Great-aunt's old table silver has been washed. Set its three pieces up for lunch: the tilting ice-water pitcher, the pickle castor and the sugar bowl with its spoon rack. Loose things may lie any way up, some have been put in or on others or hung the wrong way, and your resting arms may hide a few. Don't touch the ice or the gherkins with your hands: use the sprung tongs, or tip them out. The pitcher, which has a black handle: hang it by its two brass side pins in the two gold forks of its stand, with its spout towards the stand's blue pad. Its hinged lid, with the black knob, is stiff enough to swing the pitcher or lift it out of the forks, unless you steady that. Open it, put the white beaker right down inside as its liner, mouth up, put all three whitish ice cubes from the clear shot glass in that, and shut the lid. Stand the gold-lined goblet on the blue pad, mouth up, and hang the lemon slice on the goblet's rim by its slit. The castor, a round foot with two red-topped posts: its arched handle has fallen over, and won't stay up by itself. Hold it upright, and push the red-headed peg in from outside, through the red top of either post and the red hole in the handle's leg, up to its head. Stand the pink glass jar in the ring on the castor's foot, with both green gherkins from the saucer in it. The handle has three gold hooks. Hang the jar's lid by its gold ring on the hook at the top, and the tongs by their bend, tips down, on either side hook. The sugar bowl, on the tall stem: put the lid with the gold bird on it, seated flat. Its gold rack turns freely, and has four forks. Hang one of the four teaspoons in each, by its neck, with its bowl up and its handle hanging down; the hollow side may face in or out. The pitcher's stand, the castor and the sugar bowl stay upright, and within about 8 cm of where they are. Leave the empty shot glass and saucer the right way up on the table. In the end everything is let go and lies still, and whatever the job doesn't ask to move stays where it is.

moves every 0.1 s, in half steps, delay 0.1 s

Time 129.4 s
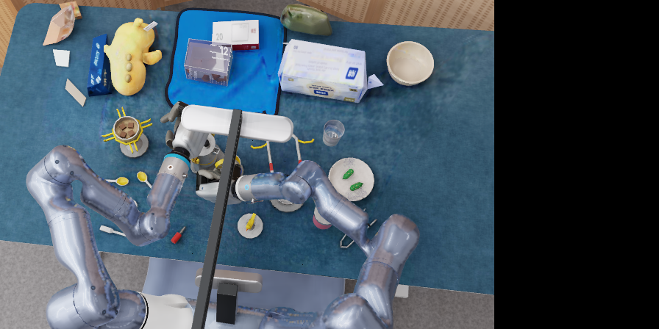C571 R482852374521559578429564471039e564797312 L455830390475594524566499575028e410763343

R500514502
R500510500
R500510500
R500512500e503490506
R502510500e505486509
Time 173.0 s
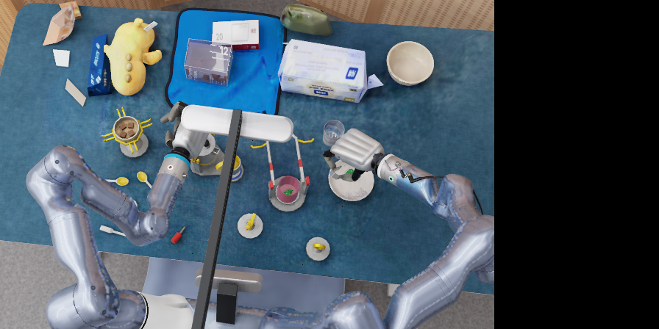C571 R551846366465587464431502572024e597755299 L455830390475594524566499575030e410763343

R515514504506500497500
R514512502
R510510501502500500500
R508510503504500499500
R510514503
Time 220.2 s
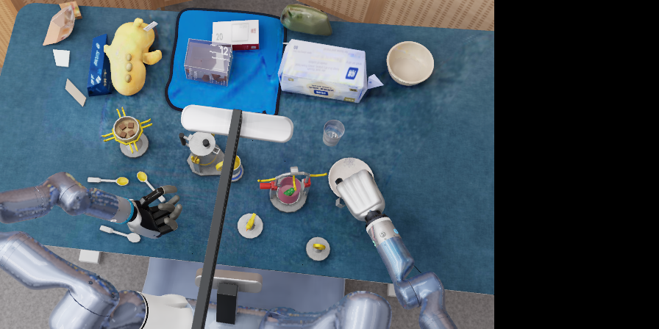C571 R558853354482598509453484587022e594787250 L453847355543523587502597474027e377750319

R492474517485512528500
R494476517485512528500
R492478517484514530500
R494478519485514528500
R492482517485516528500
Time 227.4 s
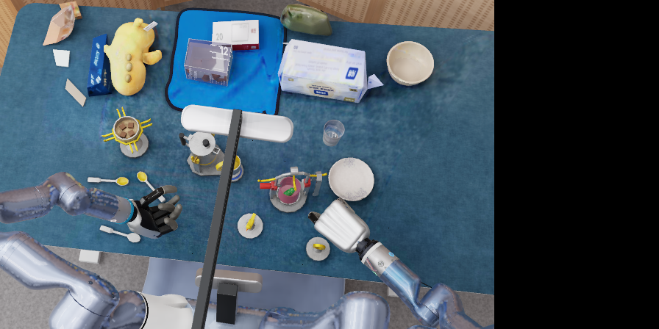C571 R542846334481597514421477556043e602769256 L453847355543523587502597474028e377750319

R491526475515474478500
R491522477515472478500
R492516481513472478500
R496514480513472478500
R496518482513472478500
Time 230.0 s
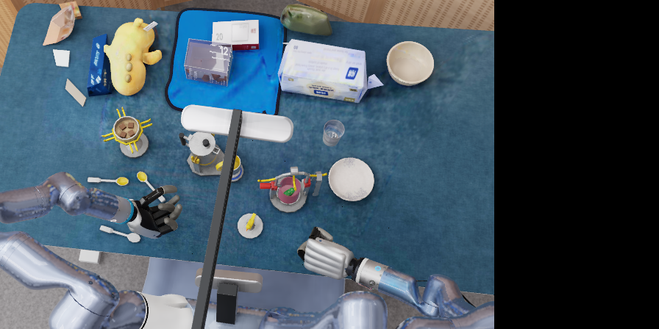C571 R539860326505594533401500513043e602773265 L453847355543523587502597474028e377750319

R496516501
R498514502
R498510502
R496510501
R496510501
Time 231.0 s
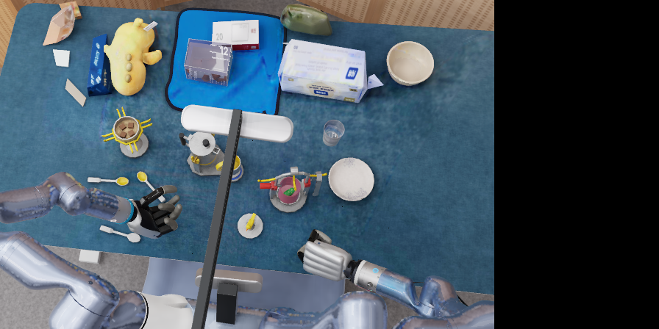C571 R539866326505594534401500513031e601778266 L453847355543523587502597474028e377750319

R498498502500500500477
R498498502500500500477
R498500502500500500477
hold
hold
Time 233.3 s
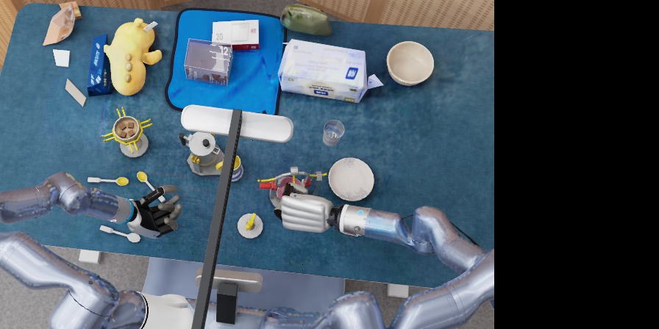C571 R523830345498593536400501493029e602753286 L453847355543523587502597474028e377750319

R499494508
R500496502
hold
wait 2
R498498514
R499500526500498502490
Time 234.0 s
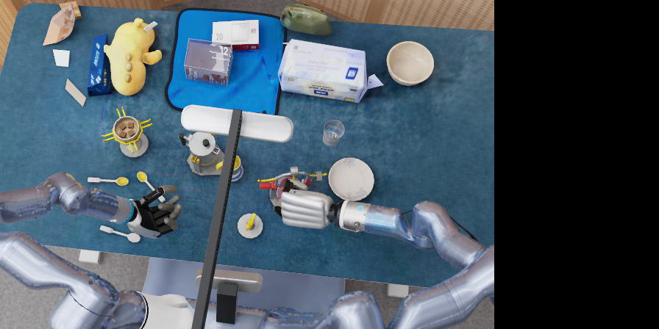C571 R523829347498593536400501493029e602752288 L453847355543523587502597474028e377750319

R500502530
R499504522
R498504512
R499506510
R499506510
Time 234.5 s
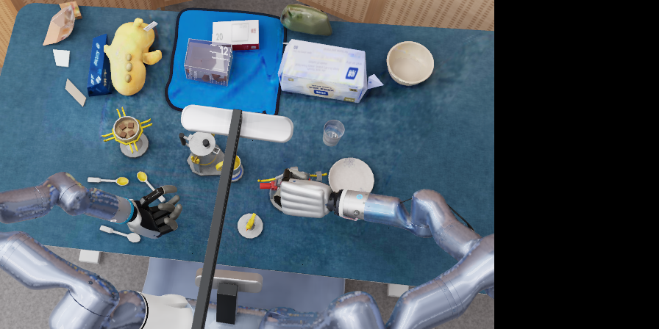C571 R523829353497593537400500492029e600753292 L453847355543523587502597474028e377750319

R499506510
R499508506
R499512506
R499510504
R500506500500498500514
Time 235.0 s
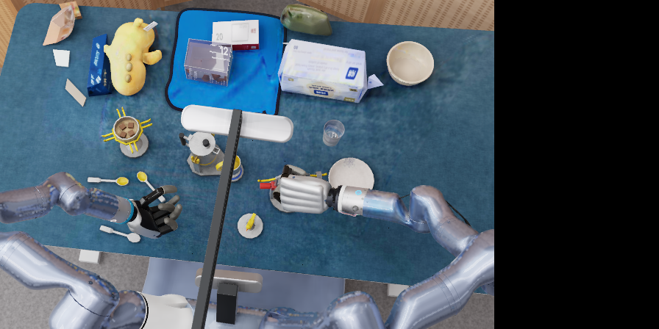C571 R523831355497593537400500492029e599755294 L453847355543523587502597474028e377750319

R500504498500498500510
R500504498500500500509
hold
hold
hold
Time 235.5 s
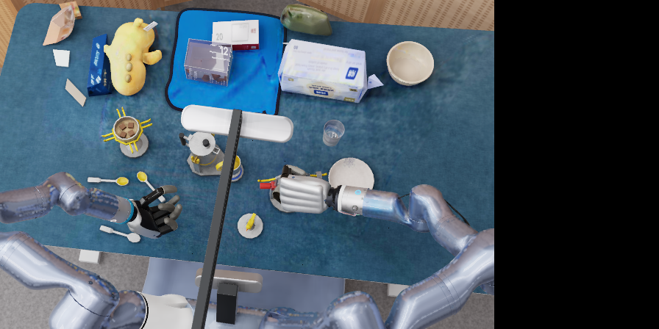C571 R523831355497593537400500492029e599756294 L453847355543523587502597474028e377750319

R502500498500500500518
R502498498500500500518
R502498498500500500511
hold
hold
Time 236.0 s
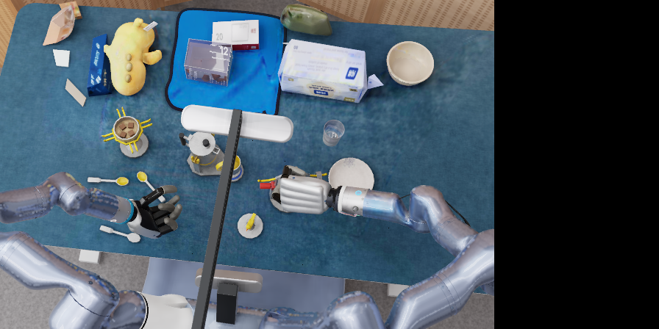C571 R523831355497593537400500492042e599755293 L453847355543523587502597474028e377750318

hold
R501470490500500498522 L496504499499490494500
R501444478500500498522 L492506499499480490500
R502428482500500500532 L489508493496476486500
R502428488500500500524 L491506495496478486500
R501428490500500500513 L491508495497476488500
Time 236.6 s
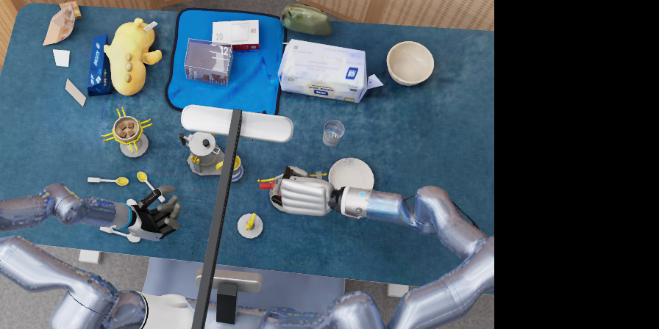C571 R523821351497593536400500492074e600746290 L452848355533521592512596474028e375752316

R499432492500500500523 L491508495498472484500
R502434498502500500522 L491506493500474482500e488518483
R500460502502500500513 L485510494496468480500
R500486502500500500505 L485508494494466481500
L483510494494466481500
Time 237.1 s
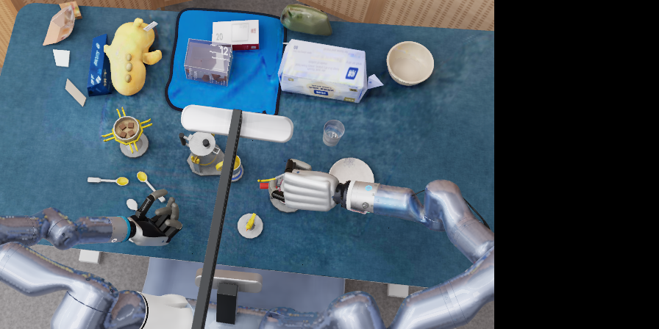C571 R523807350497593537400500492098e598734285 L448850354511521597533591476028e372756311

L481512494492466481500e483536462
L479512493491466477500
L479510495491468477500
L479508495495474478500e496520484
L481508494495474478500
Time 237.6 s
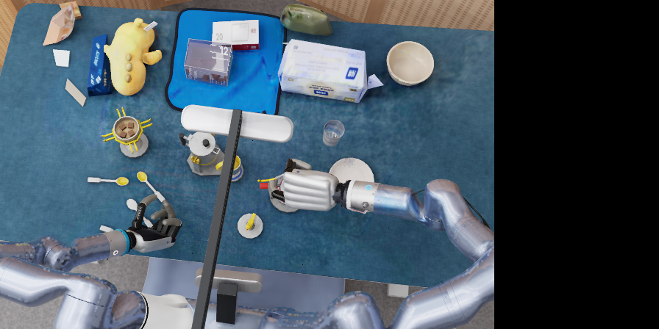C571 R523807350497593537400500492098e598734285 L443853353486530594556581482028e368764303

L479510491493474477500
L477510493491472477500
L477510491491472477500
L477512491491472475500
L477512491491472477500
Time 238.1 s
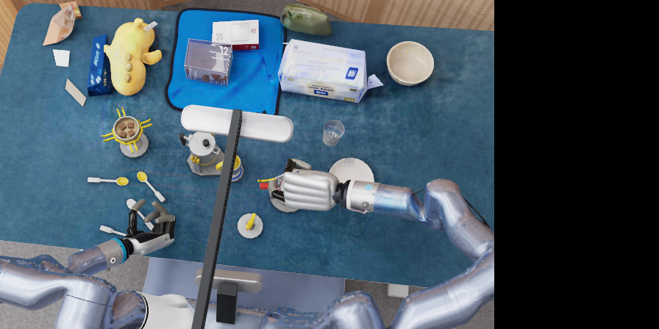C571 R523807350497593536400500492098e598734286 L437856351470542586575566493028e368769299

L477512493491472477500
L475512491489472475500
L475512491491474477500
L475512491491474477500
L475512491491472475500
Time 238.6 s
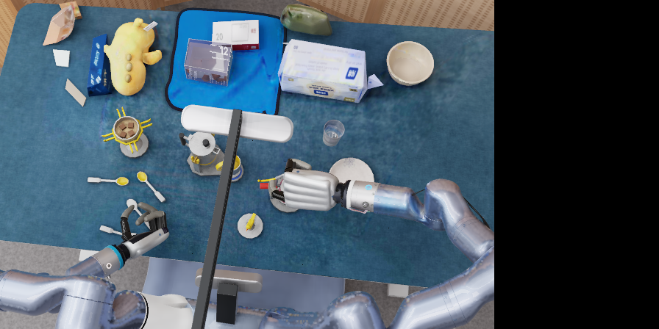C571 R523807350497593536400500492098e598734286 L431859349461557572587548509028e368775294

L475512491491472475500
L475512491489472475500
L475510491489472477500
L475510493491472477500
L475510491491472475500
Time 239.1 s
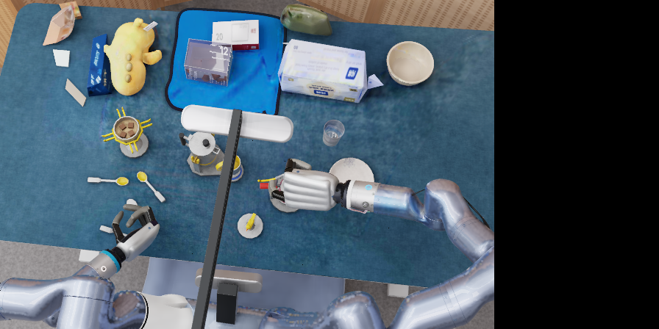C571 R523807350497593536400500492098e598734286 L424862347459572556591530528028e369779289

L475510491489472477500
L477508491489472477500
L479508493489470475500
L479504495491470475500
L479504495489470477500
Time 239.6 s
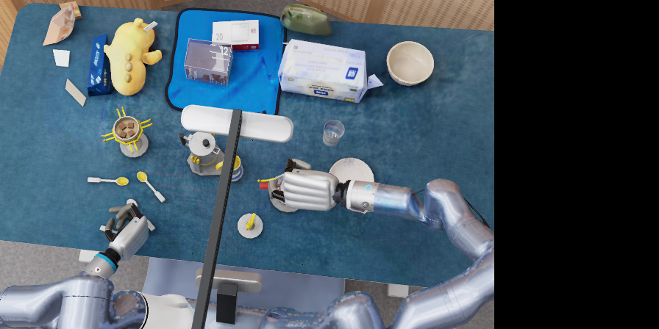C571 R523807350497593536400500492098e598734286 L418864345465586538586514548029e369782284

L481502494489470477500
L483500494489470475500
L483498492489470477500
L483498494489470477500
L483496494489470477500
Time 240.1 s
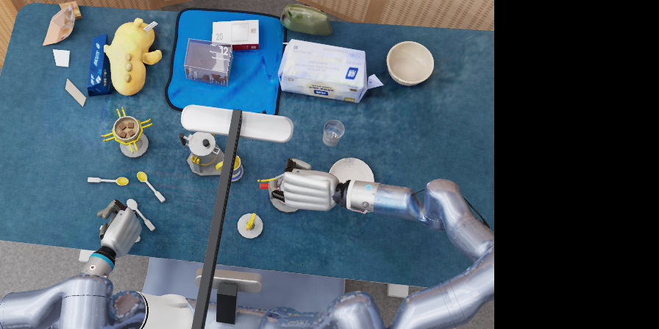C571 R523807350497593536400500492098e598734286 L414865343476595520573504568029e369782279

L485494494489470477500
L489490491489470477500
L491488493489470477500
L491490493487470477500
L491492493487470477500
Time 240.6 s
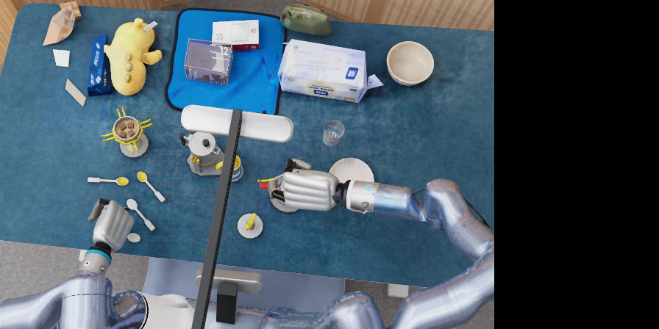C571 R523807350497593536400500492098e598734286 L411863341493600506553498585029e369780274

L493500491487470477500
L493506491487470479500
L495510495492480485500
L498512498497488490500
L498510498498492496500
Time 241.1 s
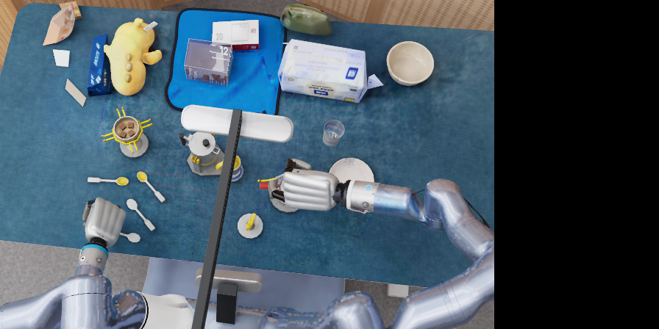C571 R523807350497593536400500492098e598734286 L410864340509600497533500594029e369780272

L498506500
Le499500508
hold
hold
hold
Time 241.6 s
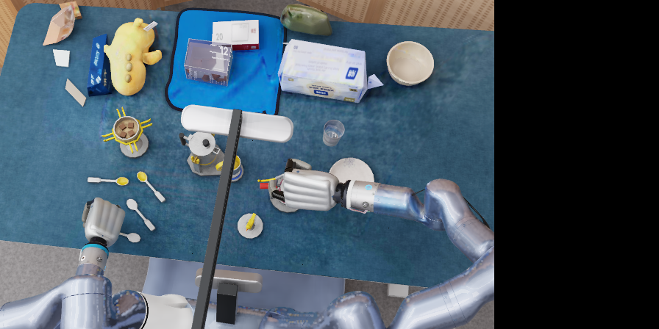C571 R523807350497593536400500492098e598734286 L410864340511599497530500595029e370782273

hold
L498508498
L498518500
L502520500
L504518501
L504518501
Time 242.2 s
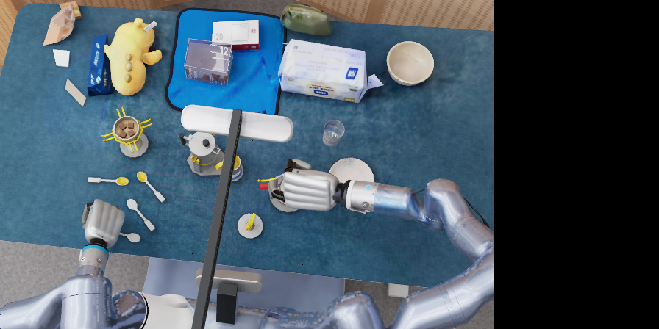C571 R523807350497593536400500492098e598734286 L409868340510599496530500596029e371783273

L504516501
L504510501
L502510502
L504512501
L504510499
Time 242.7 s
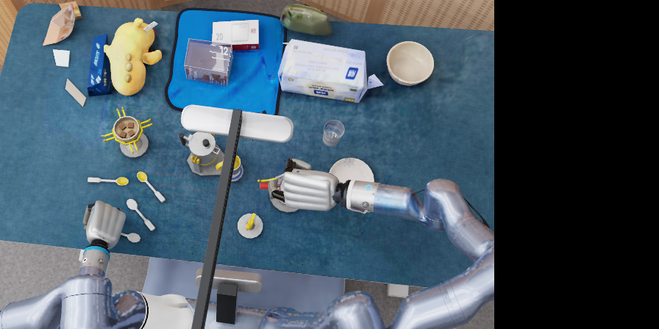C571 R523807350497593536400500492098e598734286 L409871340510599496530500596029e372785273

L502508502500500498483
L500508502500500498483
L502504502500500500477
L502500504502500500487
L502500504502500498492
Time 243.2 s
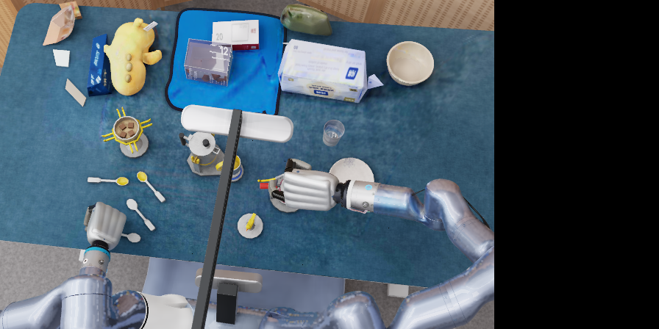C571 R523807350497593536400500492098e598734286 L409873340511599496530501596012e372786273

L500500502500500500492
L500498502500502500492
hold
hold
hold
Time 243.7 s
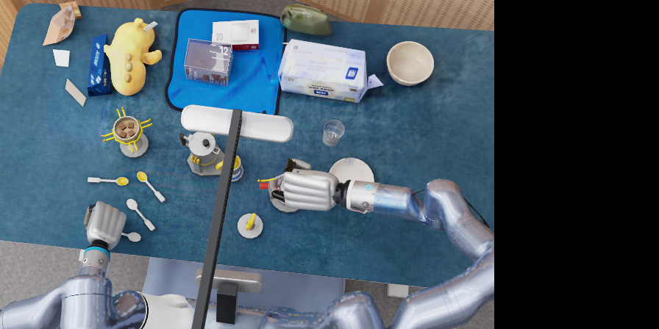C571 R523807350497593536400500492098e598734286 L409873340512599496530500595012e372786274

hold
L500486500
L500472500
L496466517500494488492
L488468532501486474492
L485476542502486469492
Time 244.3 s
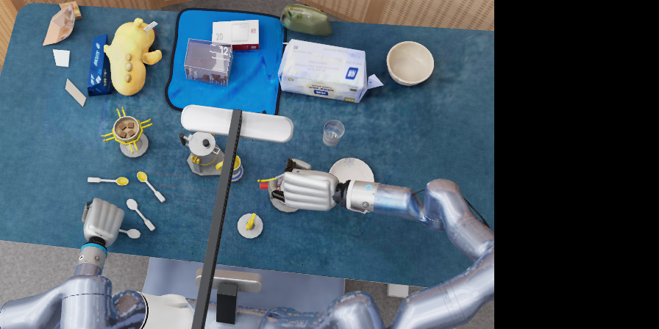C571 R523807350497593536400500492099e598734286 L409868342519598497527498596012e370782274

L487486542502488468492
L485490542502488468492
L485490544502488469492
L485490544500488470492
L487492544500488468492
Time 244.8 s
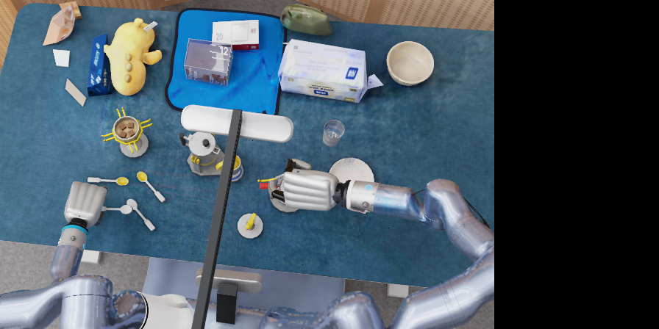C571 R523807350497593536400500492099e598734286 L406865352549587502512491599012e367775278

L485492544502488468492
L487492544502488468492
L485490544502488469492
L487490544502488469492
L487492544502488469492
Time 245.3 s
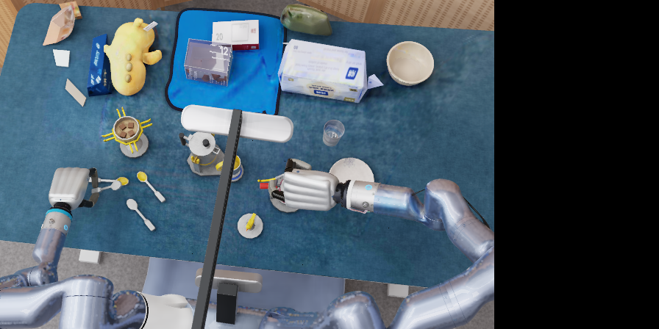C571 R523807350497593536400500492099e598734286 L402863363573567511496489599012e367774282

L489494544502488468492
L489494542502488468492
L489494542502488468492
L491492541502488469492
L493492541502488471492
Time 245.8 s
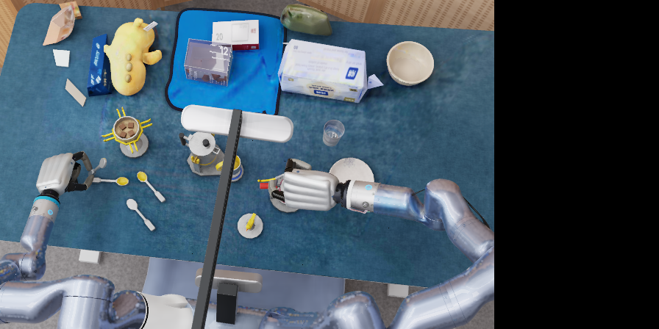C571 R523807350497593536400500492099e598734286 L399861374588541522480492598012e368777288

L493494537501488474492
L492494533501490476492
L496496519502496486492
L500498514501496490492
L500500516500494486492
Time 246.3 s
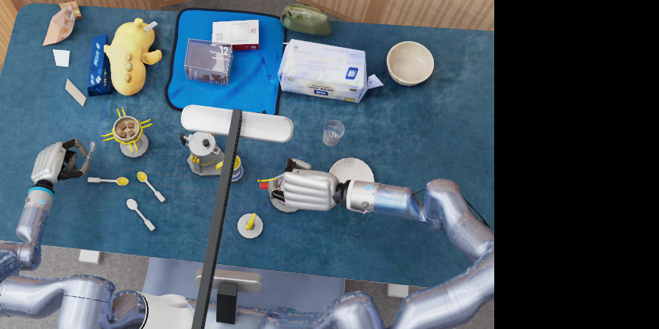C571 R523807350497593536400500492099e598734286 L397859382593523530470496595012e370781292

L498498516500496488492
L502498512501498492492
L503500512501496490492
L503500512501496490492
L507498509499498494492
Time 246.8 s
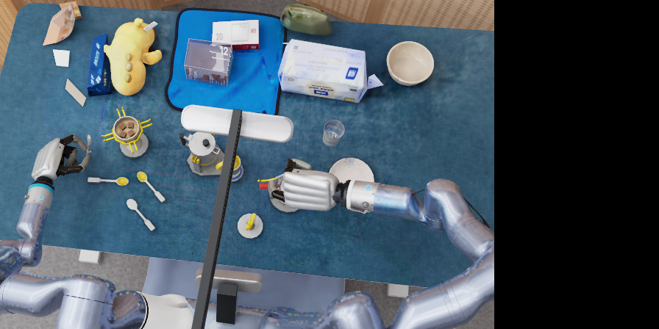C571 R523807350497593536400500492099e598734286 L397859386593513534466499594012e371783294

L511498509
L511498507
L504498503
hold
hold
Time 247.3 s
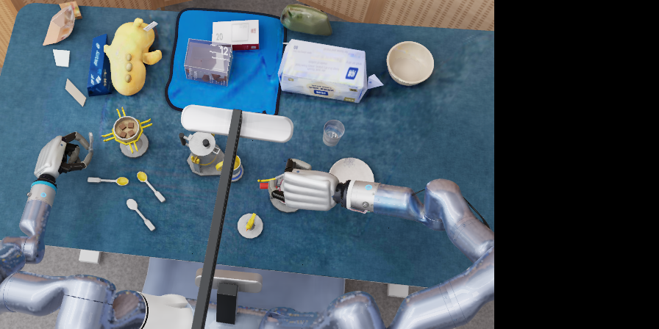C571 R523807350497593536400500492099e598734286 L398859387593512534465500594012e372783295

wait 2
L515500506
L528500511
L534498512
L528498511
L515500506
L515500506
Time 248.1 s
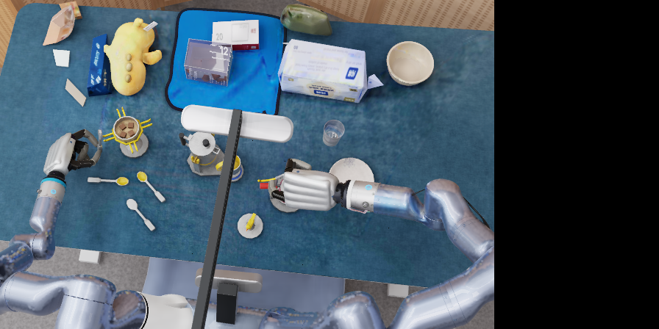C571 R523807350497593536400500492099e598734286 L404859389593512534465500594012e372785296

L515500506
L517498506
L508504503
L506510503
L504512501
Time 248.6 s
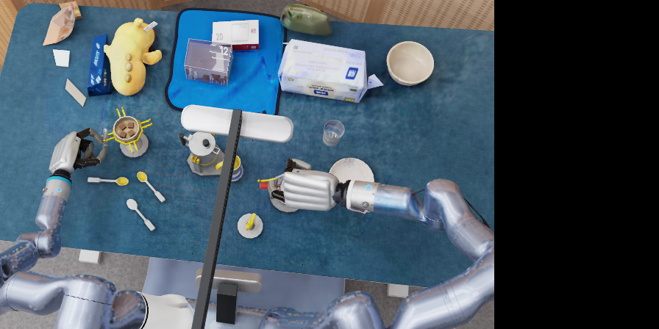C571 R523807350497593536400500492099e598734286 L407860390593511535465500594012e373786296

L502506500502500498514
L500502500500500500509
L500502500500500502505
hold
hold
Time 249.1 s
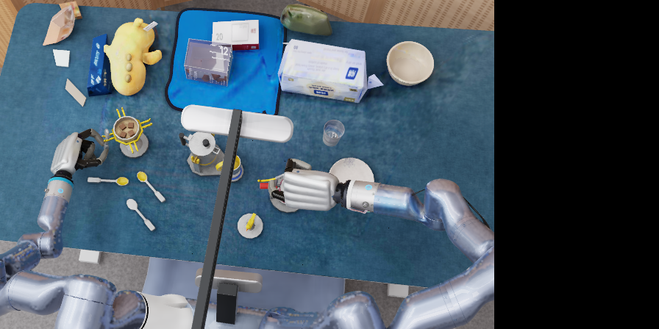C571 R523807350497593536400500492099e598734286 L407861390593511535465500594012e374787297

hold
L498496498500500500518
L494494499500500500518
L494496499500500500511
L498500498
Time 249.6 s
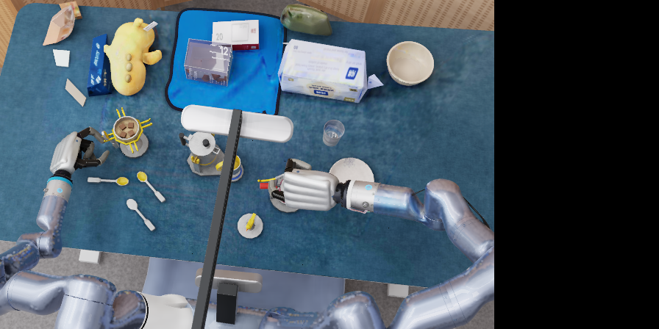C571 R523807350497593536400500492099e598734286 L407860390593511535465500594025e374787297

hold
L498502498
L498502498
hold
hold
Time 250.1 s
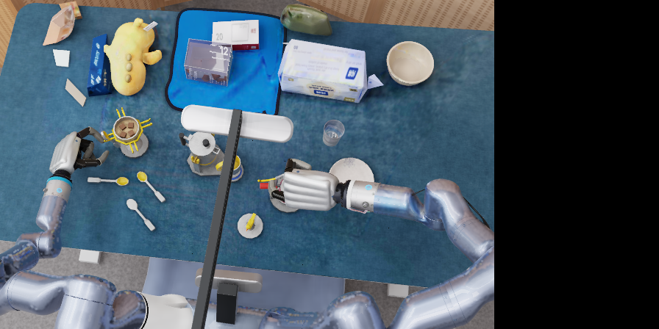C571 R523807350497593536400500492099e598734286 L407860390593511535465500594025e374787296

hold
hold
hold
hold
hold
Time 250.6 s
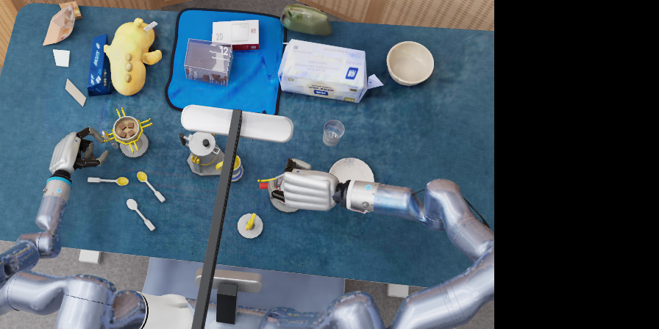C571 R523807350497593536400500492099e598734286 L407860390593511535465500594025e374787296

hold
hold
hold
hold
hold
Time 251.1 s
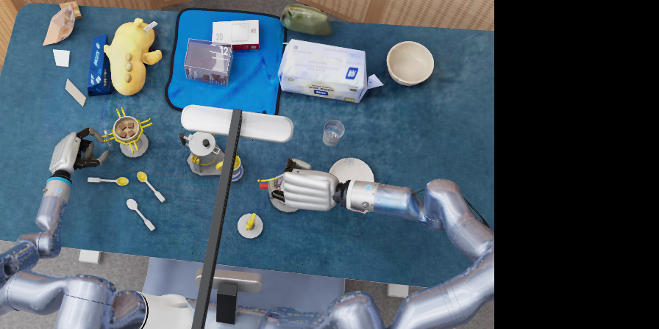C571 R523807350497593536400500492099e598734286 L407860390593511535465500594025e374787296

hold
hold
hold
hold
hold
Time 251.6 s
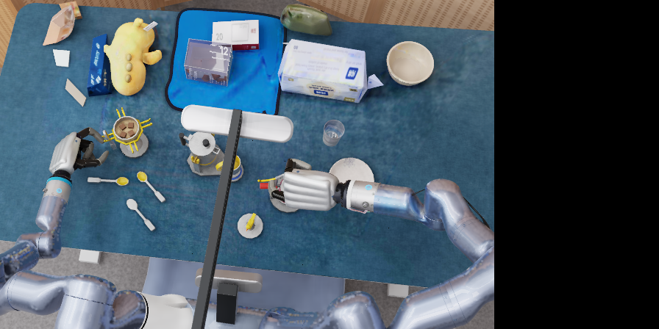C571 R523807350497593536400500492099e598734286 L407860390593511535465500594025e373787296

hold
hold
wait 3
L485478494
L470456488
L478460469501508510500
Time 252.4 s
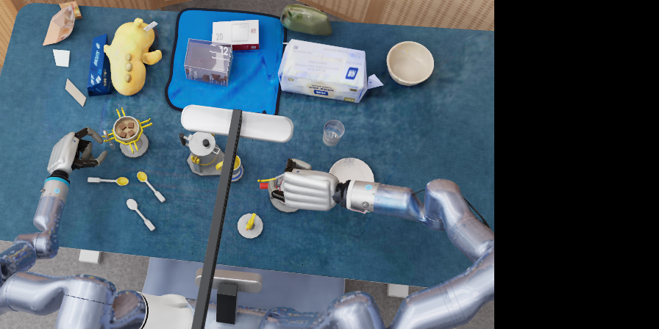C571 R523807350497593536400500492099e598734286 L405858389593511534465500594025e372785295

L498476450503518520500
L519504439503524526500
L527522440505524528500
L537526443505526526500
L537522445505526526500
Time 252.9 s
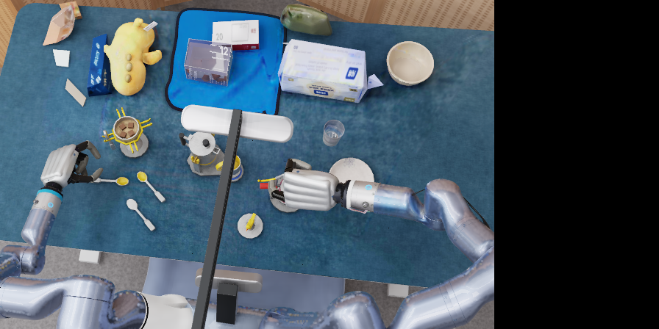C571 R523807350497593536400500492099e598734286 L406857376594529519483492598025e368777290

L538516449505526526500
L536514449505526524500
L534508449505528522500
L534506449505528522500
L534502453507528523500
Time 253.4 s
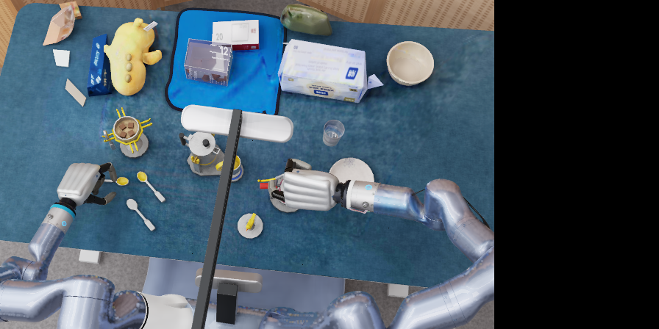C571 R523807350497593536400500492099e598734286 L415861363587550499509486599025e368776288

L534502453507528523500
L533500458505528522500
L531500460505528522500
L530500466507528523500
L530498468507528523500
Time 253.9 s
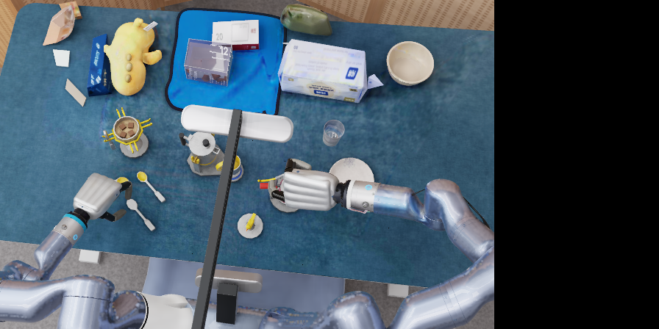C571 R523807350497593536400500492099e598734286 L422861352571568483537485592026e366771288

L529496474505528524500
L529496478505526526500
L528496484507526525500
L525496489507526523500
L523500491507524523500
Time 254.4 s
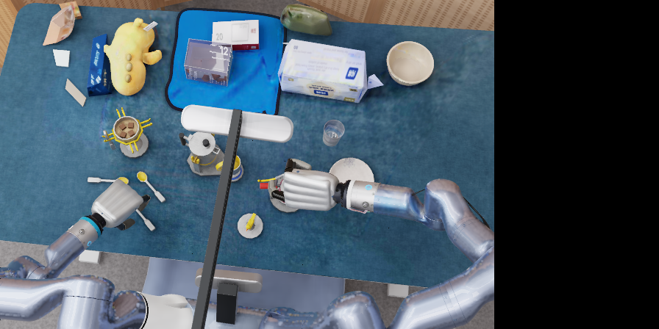C571 R523807350497593536400500492099e598734286 L429861346548584473561491579026e366767289

L523500493507522521500
L515500494503514512500
L512504497501508506500
L510508499503508508500
L514508498503508508500
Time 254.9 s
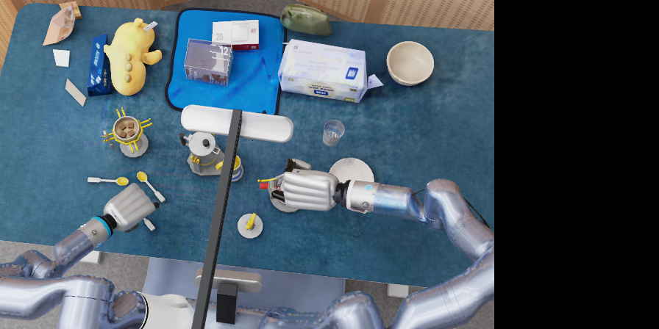C571 R523807350497593536400500492099e598734286 L432862344530591471572498569026e366766289

L512508498501506504500
L508510499500504502500
L504508501
L504506499
L504502499
